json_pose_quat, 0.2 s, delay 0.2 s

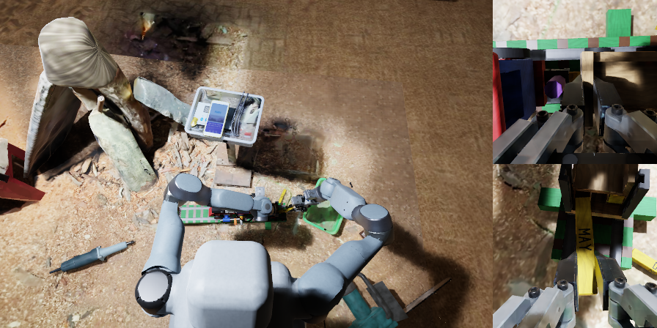R 400 -240 104, -14 55 -82, 98 21 -2, 15. L 404 -80 122, 24 0 -97, 3 -100 0, 8. Camera 25 -30 1568, 40 1 -92, 3 -100 0
{"right": {"position": [0.400, -0.240, 0.104], "rotation": [0.239, -0.602, -0.741, -0.178], "gripper": 0.015}, "left": {"position": [0.404, -0.080, 0.122], "rotation": [0.001, -0.993, -0.016, -0.121], "gripper": 0.008}}

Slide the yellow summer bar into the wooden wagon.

{"right": {"position": [0.398, -0.238, 0.104], "gripper": 0.012}, "left": {"gripper": 0.000}}
